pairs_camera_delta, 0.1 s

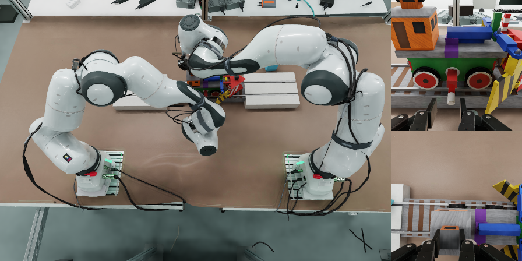R -12 -286 1117, 2 22 98, 100 -4 -1, 29. L 49 -136 1196, 0 -63 78, 100 -1 -1, 36. Camera 1157, -2 -36 -93

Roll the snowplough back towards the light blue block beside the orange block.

R: grip=-1 | L: position x=+4 y=+3 z=+5 rotation rx=+0.1 ry=+0.6 rz=+0.1 grip=-1
